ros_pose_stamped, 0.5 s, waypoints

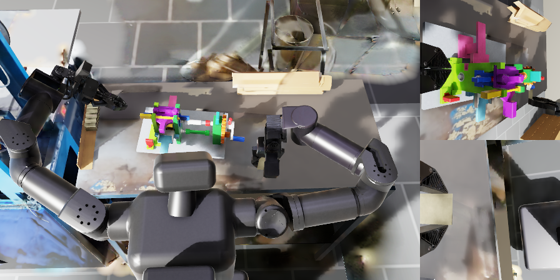R 297 -276 82, 7 0 -100, 10 99 1, 45. L 510 247 169, -10 -81 -57, -99 12 0, 0. Camera -323 -65 1276, 52 -1 -85, -2 -100 0
right_pose: {position: {x: 0.2968, y: -0.2755, z: 0.0822}, orientation: {x: 0.051, y: 0.998, z: 0.001, w: 0.033}}
right_gripper: {position: 0.0450}
left_pose: {position: {x: 0.5100, y: 0.2473, z: 0.1692}, orientation: {x: 0.589, y: -0.662, z: 0.307, w: 0.346}}
left_gripper: {position: 0.0000}

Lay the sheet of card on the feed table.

right_pose: {position: {x: 0.2467, y: -0.1262, z: 0.1130}, orientation: {x: 0.051, y: 0.998, z: 0.003, w: 0.042}}
right_gripper: {position: 0.0344}
left_pose: {position: {x: 0.5099, y: 0.2473, z: 0.1691}, orientation: {x: 0.589, y: -0.662, z: 0.307, w: 0.346}}
